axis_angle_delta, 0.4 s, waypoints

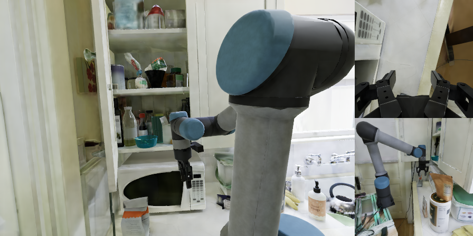R 418 25 238, -2 -8 -100, -96 26 0, 59. Camera -184 412 575, 86 -51 -8, -51 -86 -4

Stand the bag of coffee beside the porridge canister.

position: 7.4 14.3 -1.0; rotation: 0.96 -0.27 -0.05 10.7; gripper: 5.9
